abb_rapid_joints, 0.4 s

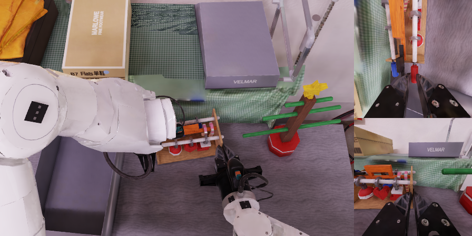R joints -93 -41 38 -122 40 4 -47, 390 -104 -45, 92 17 -34, 18 -98 0, 5. L joints -44 -87 63 -113 -110 33 -1, 378 88 -3, 20 9 -98, -96 -17 -21, 16. Camera 24 3 876, 44 0 -90, 1 -100 0
T_ROB_R: MoveAbsJ [-93.2,-41.1,38.3,-122.2,39.8,3.7,-46.8], vmax, fine, tool0;
T_ROB_R: g_MoveTo 4.7;
T_ROB_L: MoveAbsJ [-43.7,-87.4,62.6,-112.5,-110.2,32.6,-1.2], vmax, fine, tool0;
T_ROB_L: g_MoveTo 15.7;

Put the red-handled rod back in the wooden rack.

T_ROB_R: g_MoveTo 0.0;
T_ROB_L: MoveAbsJ [-42.4,-85.3,63.9,-113.7,-108.8,28.9,0.5], vmax, fine, tool0;
T_ROB_L: g_MoveTo 0.0;
